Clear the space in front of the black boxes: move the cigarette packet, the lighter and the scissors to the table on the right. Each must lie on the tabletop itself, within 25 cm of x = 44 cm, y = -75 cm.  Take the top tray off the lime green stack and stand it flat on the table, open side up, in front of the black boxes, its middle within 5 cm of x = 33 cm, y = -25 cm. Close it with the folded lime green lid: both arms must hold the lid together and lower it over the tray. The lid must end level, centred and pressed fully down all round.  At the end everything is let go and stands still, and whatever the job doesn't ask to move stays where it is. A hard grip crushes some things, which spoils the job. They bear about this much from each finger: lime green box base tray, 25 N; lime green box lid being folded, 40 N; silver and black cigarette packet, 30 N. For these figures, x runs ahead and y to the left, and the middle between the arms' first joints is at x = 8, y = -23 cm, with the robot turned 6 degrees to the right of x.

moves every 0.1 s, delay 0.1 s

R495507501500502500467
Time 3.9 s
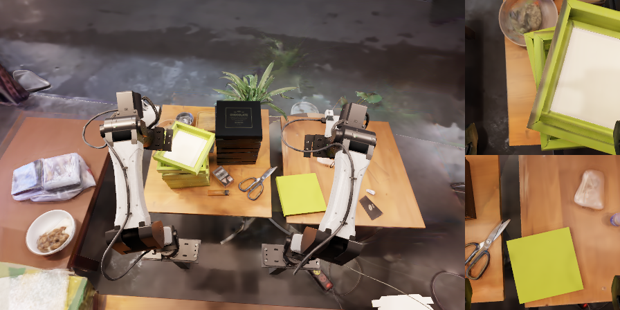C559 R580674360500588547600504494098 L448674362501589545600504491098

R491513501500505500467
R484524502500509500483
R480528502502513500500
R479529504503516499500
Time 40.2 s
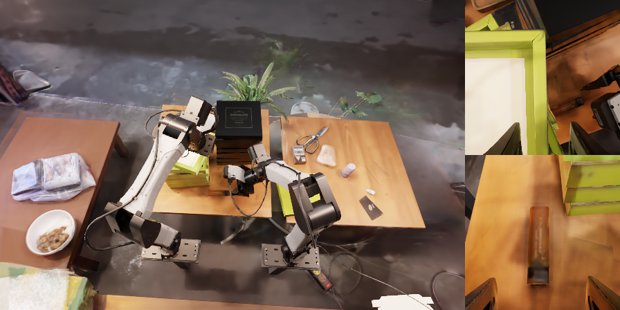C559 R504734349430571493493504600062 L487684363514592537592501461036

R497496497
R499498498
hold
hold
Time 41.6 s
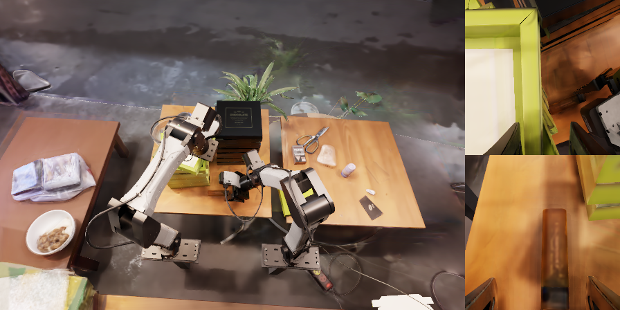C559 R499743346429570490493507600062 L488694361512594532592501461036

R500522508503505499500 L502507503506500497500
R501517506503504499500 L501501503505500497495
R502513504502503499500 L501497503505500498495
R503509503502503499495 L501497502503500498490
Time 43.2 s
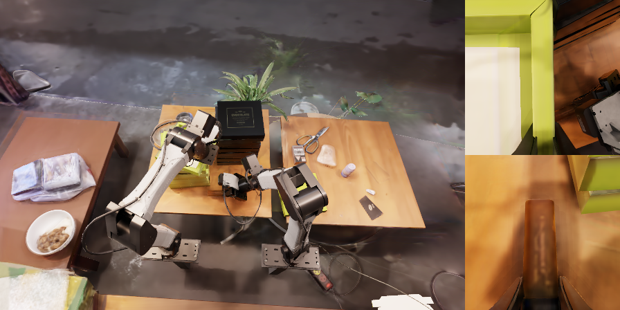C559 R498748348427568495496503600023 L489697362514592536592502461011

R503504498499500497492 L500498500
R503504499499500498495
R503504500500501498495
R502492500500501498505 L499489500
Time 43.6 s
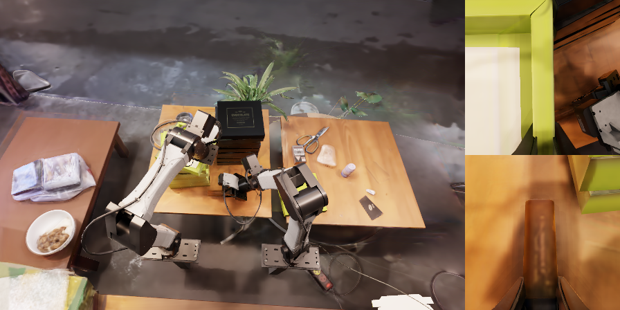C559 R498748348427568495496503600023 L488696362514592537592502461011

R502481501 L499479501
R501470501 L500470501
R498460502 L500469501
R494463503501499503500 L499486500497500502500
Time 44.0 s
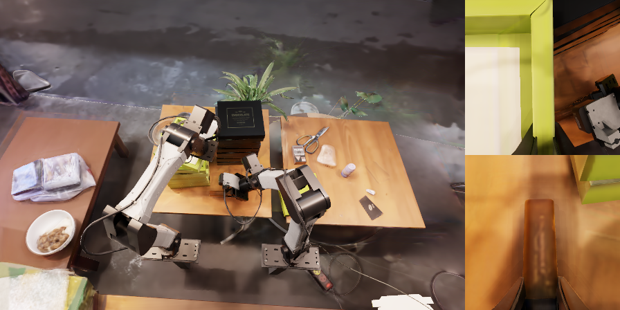C559 R501746347433574495499506600023 L489686363516590541592501461011

R490467505502498506500 L498500498495500503500
R488473505502497508500 L498509498494500503500
R486474505503497509500 L499508500495500502500
R485473508505497510500 L500506502497500502500
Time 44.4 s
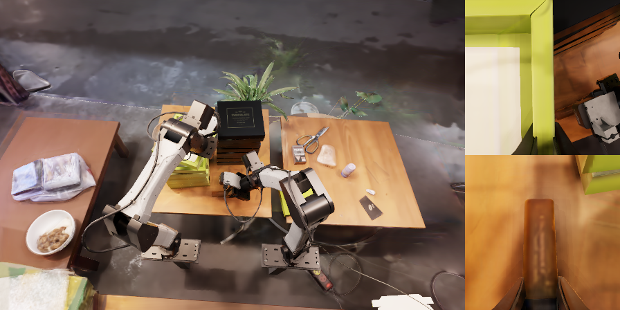C559 R502745346436577493500509600023 L489685361515591538592501461011

R484473509506497511500 L500504503
R485474508505497511500 L500503503
R487479505503497509500 L500501502
R490487502502498507500
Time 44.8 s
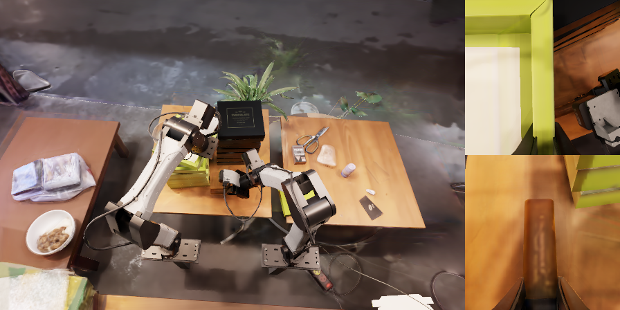C559 R500740348432573495499505600023 L489686362514592536592501461011

R494494500501498505500
R497498498
R500500498
R501502498
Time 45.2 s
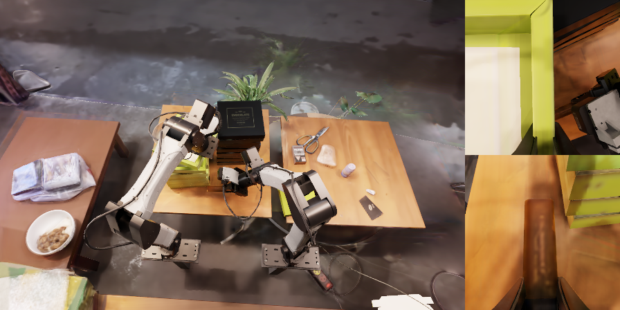C559 R498737349429570495497504600023 L489686362515592536592501460011

R502503498
R502503498
R502503498
R502502499
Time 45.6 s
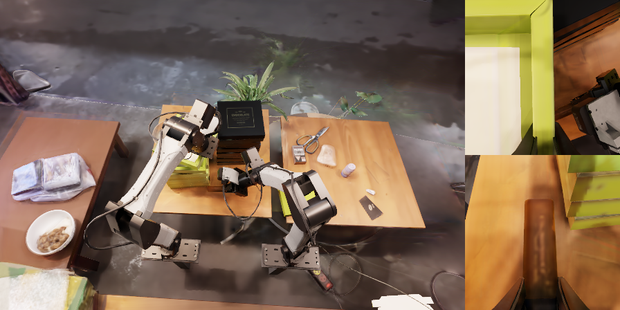C559 R498738348429570495497504600023 L489686362514592536592501460011

hold
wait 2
R509501500500505499490
R517500500500509499490
R530499501500517499490
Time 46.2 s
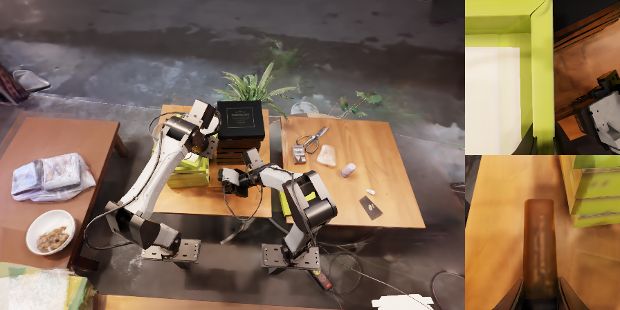C559 R500738346429570495498504600022 L489686362514592536592501460011

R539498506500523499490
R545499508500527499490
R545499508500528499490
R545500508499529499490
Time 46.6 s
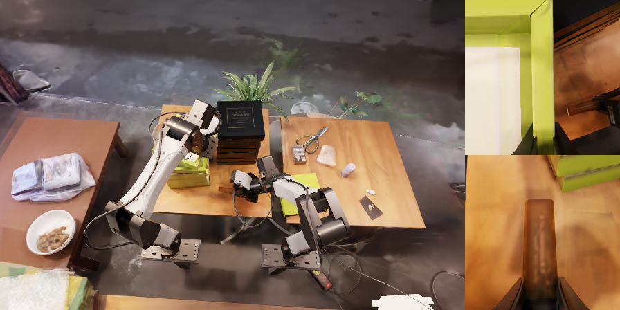C559 R513737346429570512520503598022 L489686362514592536592501461011

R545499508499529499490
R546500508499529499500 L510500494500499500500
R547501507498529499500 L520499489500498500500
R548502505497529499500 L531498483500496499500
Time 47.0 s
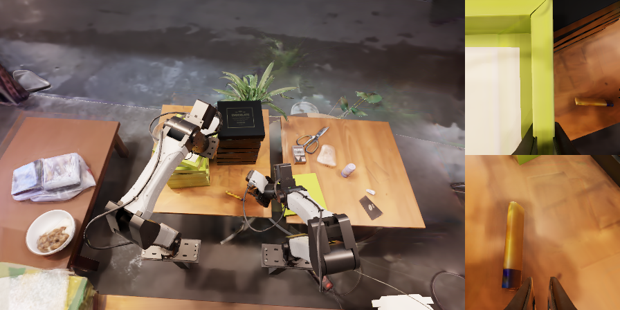C559 R527735348435569533547502588013 L491686361514592536591502459011

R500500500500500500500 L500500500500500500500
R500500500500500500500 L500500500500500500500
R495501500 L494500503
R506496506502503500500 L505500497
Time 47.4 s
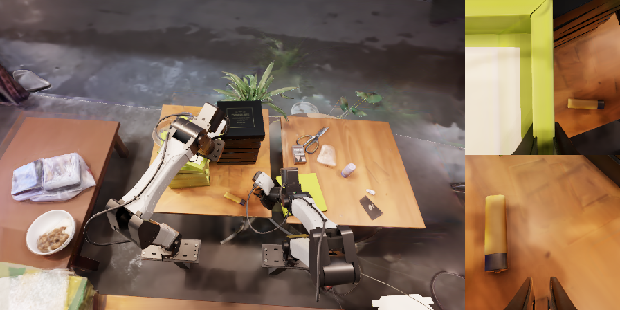C559 R530735347437569536552503585013 L493686360513592537592503460011

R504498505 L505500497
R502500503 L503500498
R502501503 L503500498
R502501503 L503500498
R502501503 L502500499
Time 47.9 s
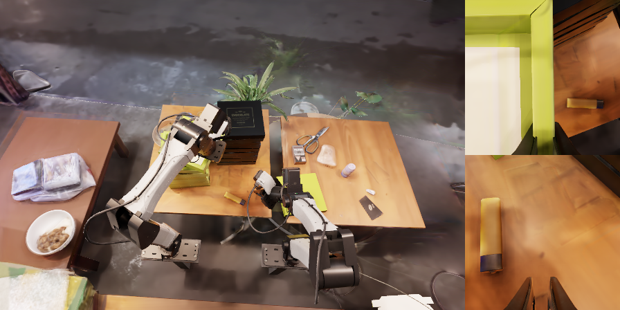C559 R531735348437568538553501585013 L494686359514592536591503459011

R502500503
R501500502
R500500502
R500500502
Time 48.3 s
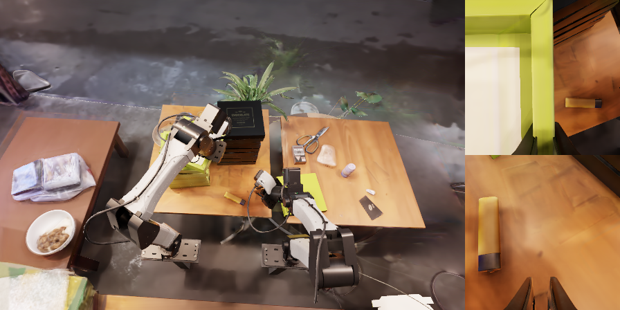C559 R531735348437568538553502585013 L495686359514592536591502458011

hold
hold
hold
hold
R491499499497499495540
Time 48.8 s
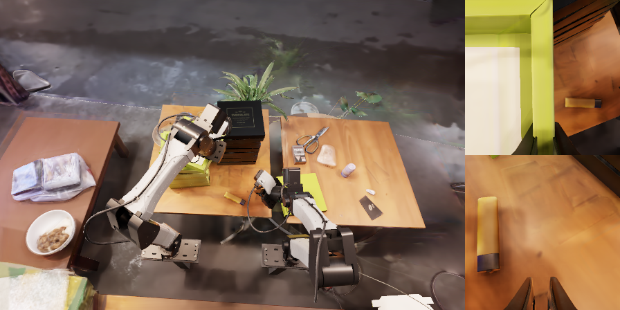C559 R531735348437568538553502585013 L495686359514592536591502458011

R482499496493497490540
R472500493489495485531
R472503491486497482510
R475508488484499479505
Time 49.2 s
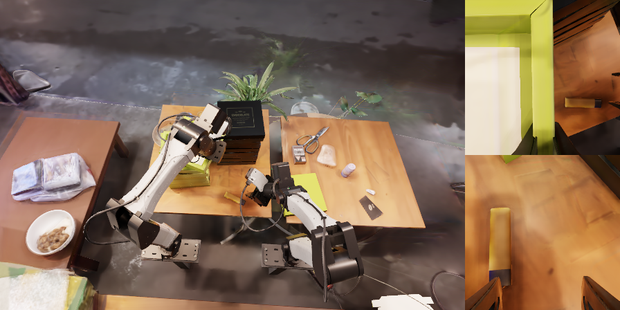C559 R521733348442576529545500589061 L495686359514592536591502458011

R478510486484500477500
R482518486486501478500
R487525487488501479500
R497534489491503484500
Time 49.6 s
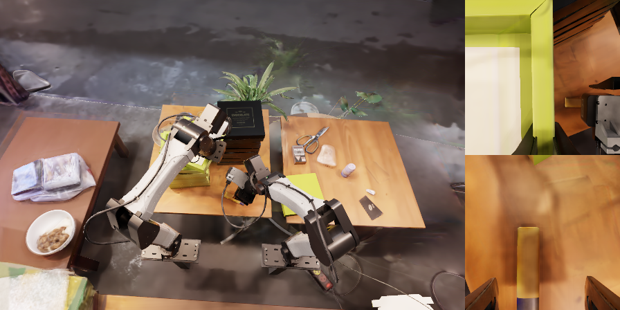C559 R510737345456588516540503592061 L495686359514592536591502458011

R504537493494504490500
R506531497497504495500
R505527498499503497500
R503519498
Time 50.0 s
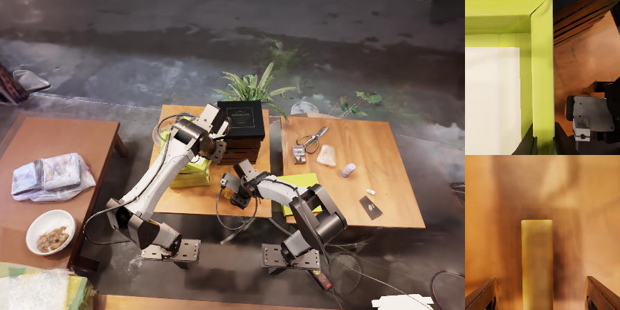C559 R510747344464593512542504591061 L495686359514592536591502458011

R502512499
R502508498500501499491
R503507496499500499491
R504507494498500498482
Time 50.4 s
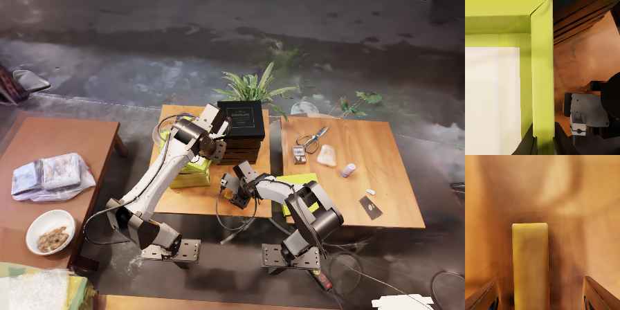C559 R510748345464592514543503590053 L495686359514592536591502458011

R505507493498500498482
R505507493498500498482
R505507493498500498482
R504506494498500498482
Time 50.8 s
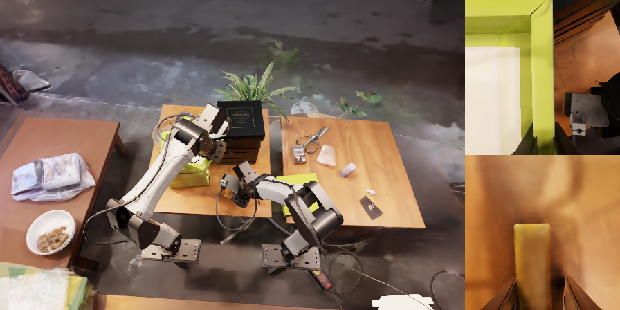C559 R510749345464592514543503590025 L495686359514592536591502458011

R502504496499500499490
R502503497499500499493
R502503497499500499493
R502503497499500499493
R502492497
R501481498
R501470498
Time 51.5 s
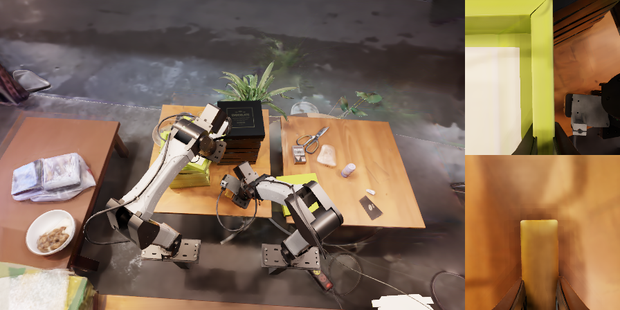C559 R511749344465593513543504590023 L495686359515592536591502458011

R498459501
R496463504
R496474504
R499486500
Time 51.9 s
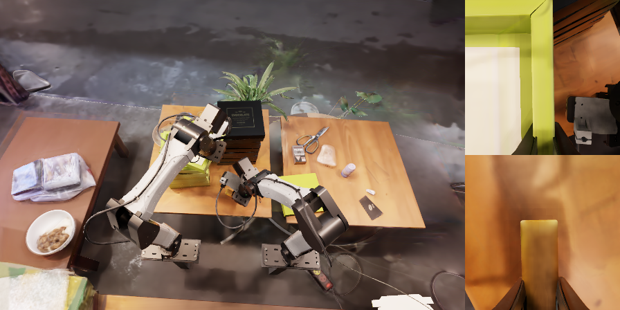C559 R511741344465593513543504590023 L495686359515592536591502458011

R499490500
R498489503
R497488504
R496488505
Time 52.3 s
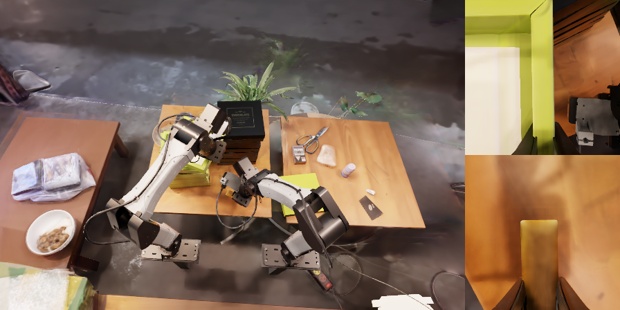C559 R512742343467594511543505590023 L495686359515592536591502458011

R496489505502501502490
R497493503
R499498501
hold
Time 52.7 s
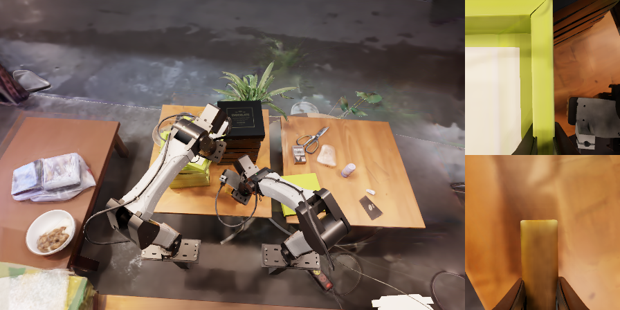C559 R510739344465593513543504590023 L495686359515592536591502458011

hold
R506500500500502500490
R512500501500505500490
R525500502500511500490
R538502502499517500490
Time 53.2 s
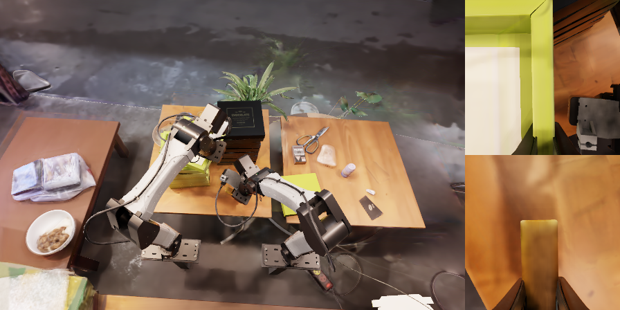C559 R512737345464592515546503589022 L495686359515592536591502458011

R547505501498520499490
R548505501498521498490
R547505500498521498490
R547506499498521498490
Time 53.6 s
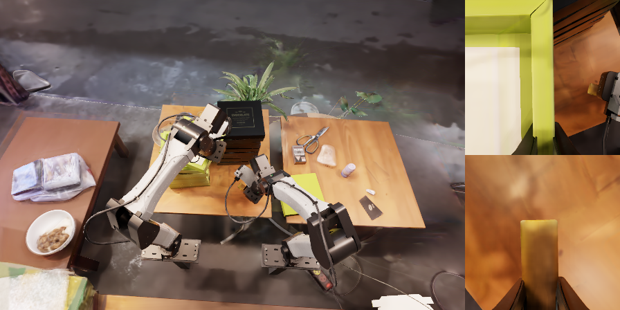C559 R526736348468592523565503576022 L495686359515592536591502458011

R547506499497521498490 L509499494500499500500
R547507499497521498490 L519499489500498500500
R546507499497520499490 L529498484500496500500
R546507497497520499490 L532497482500493500500
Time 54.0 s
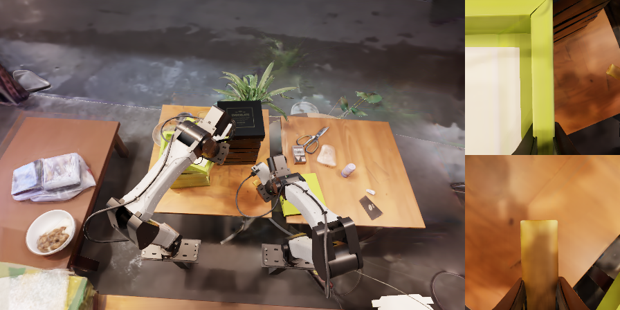C559 R541735350474592530581503559022 L500686355516592536590502456011

R545507497497520499490 L533497484500491500500
R544506497497520499490 L533497485500489501500
R544506497497520499490 L532498487500488501500
R544506497497520500490 L532499488500488501500
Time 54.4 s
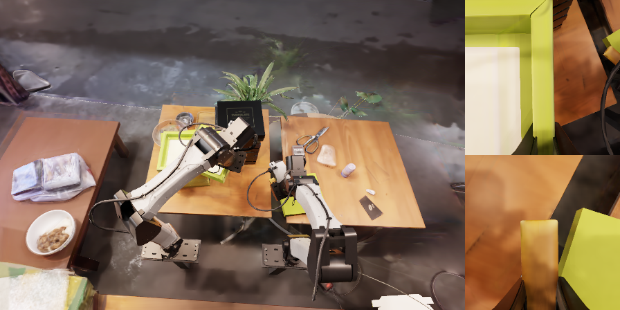C559 R556735351482592535592503539022 L514685349515592536591501459011

R544506497497519500490 L531502490500487501500
R543505498498519500490 L532503491500488502500
R542504500498519500490 L532506493500488502500
R542504502498519500490 L531507495500489502500
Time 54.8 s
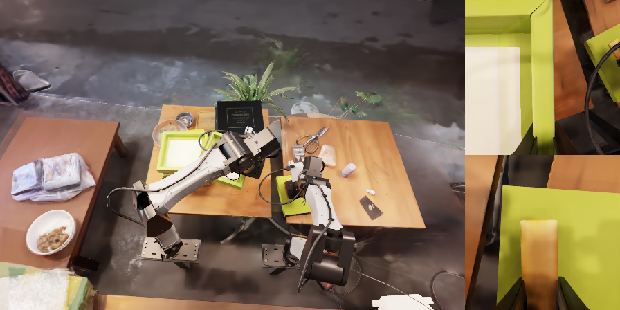C559 R571735351490592537598504517022 L527686345513592537594500466011

R543502505499519500490 L529513497501489502500
R545500506500520500490 L528518498501490502500
R545499507500520499490 L522527500501491503500
R546500508500520499490 L520532502502492502500
